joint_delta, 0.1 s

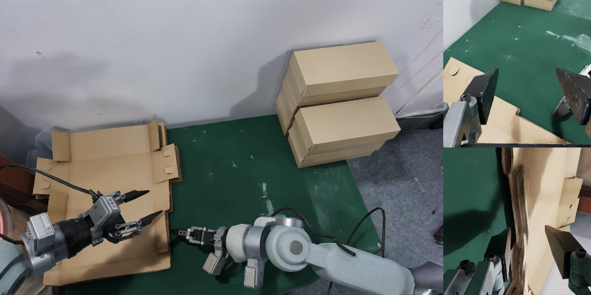R joints -54 59 -30 120 -77 10 -34, 289 172 45, 33 82 -47, 1 50 87, 36. L joints 15 17 48 -123 -63 -8 35, 337 211 181, 40 -77 -50, -89 -46 0, 56. Camera 137 94 809, 44 -9 -89, -16 -99 1

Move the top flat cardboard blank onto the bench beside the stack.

R505517496485495500498488 L500500500500500500500499
